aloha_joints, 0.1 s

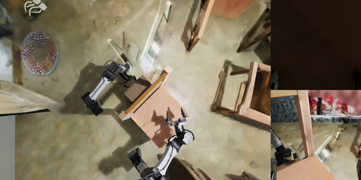R joints 5 102 69 22 -58 -9, 459 -125 603, 44 89 -10, 90 -45 -2, 98. L joints 13 171 96 -36 73 -55, 383 232 165, 10 -95 -28, 98 4 21, 94. Camera 289 88 1667, 5 6 -100, 77 -63 0
[0.220, 2.990, 1.682, -0.634, 1.266, -0.964, 0.96, 0.087, 1.783, 1.197, 0.385, -1.009, -0.159, 1.00]

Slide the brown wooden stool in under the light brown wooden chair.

[0.220, 2.992, 1.684, -0.623, 1.260, -0.972, 0.95, 0.087, 1.783, 1.197, 0.385, -1.009, -0.159, 1.00]
